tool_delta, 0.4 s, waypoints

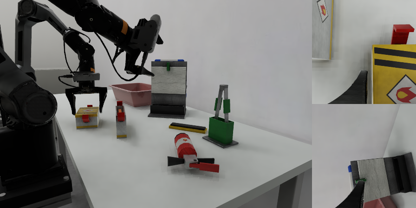R -7 1 612, 61 41 68, -27 91 -31, 94. L -246 187 719, 10 89 -44, -98 1 -20, 86. Camera 243, 0 22 97, 100 0 0

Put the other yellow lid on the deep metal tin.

R575499510478496498501 L528432453528517480501
